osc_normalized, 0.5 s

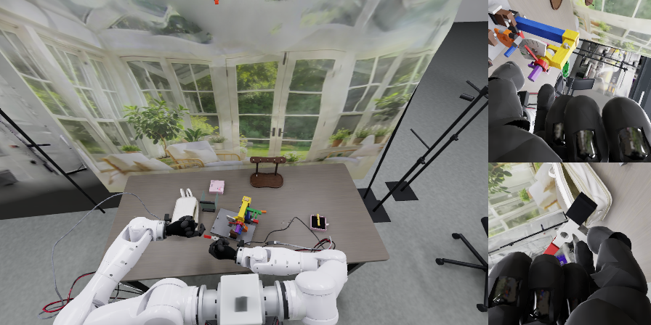R 304 126 153, 58 38 -72, -6 -87 -50, 5, tips -8 -143 201, 0 -147 190, -10 -118 108, 4 -116 106, 15 -113 97. L 339 192 314, 47 -39 -79, -14 -92 37, 28, tips -16 140 197, -5 163 186, -8 128 111, 4 125 96, 20 119 86. Camera -103 -8 1268, 65 -3 -76, -5 -100 -1

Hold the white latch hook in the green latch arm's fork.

[0.038, -0.120, 0.239, 0.025, -0.454, 0.317, 1.00, 0.000, 0.000, 0.000, 0.000, 0.000, 0.000, 0.000, 0.000, 0.000, 0.000, 0.000, 0.000, 0.000, 0.000, 0.000, -0.058, -0.222, 0.161, -0.054, -0.252, -0.371, 0.33, 0.000, 0.000, 0.000, 0.000, 0.000, 0.000, 0.000, 0.000, 0.000, 0.000, 0.000, 0.000, 0.000, 0.000, 0.000]
